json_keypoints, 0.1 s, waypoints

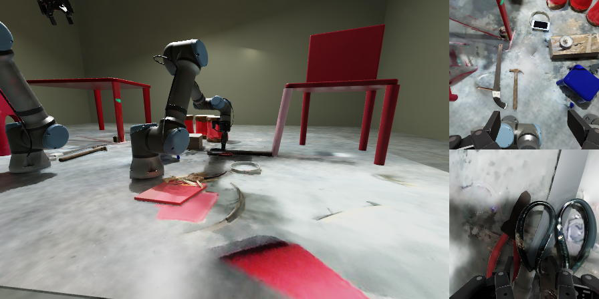R 436 -613 41, -35 4 -94, 92 22 -34, 49. L 172 169 707, 38 -1 -93, 0 -100 0, 88. Camera -838 -757 312, 97 10 -21, 11 -99 1
{"right": {"points": [478.4, -617.1, 152.8, 404.5, -620.5, 52.1, 468.0, -605.1, 28.9]}, "left": {"points": [127.3, 170.1, 818.2, 172.1, 115.6, 707.2, 172.6, 223.2, 706.7]}}

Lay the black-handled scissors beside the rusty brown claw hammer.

{"right": {"points": [476.5, -617.0, 146.6, 424.6, -614.6, 37.9, 442.9, -610.2, 31.1]}, "left": {"points": [127.1, 170.2, 817.9, 171.9, 115.6, 707.0, 172.4, 223.2, 706.5]}}
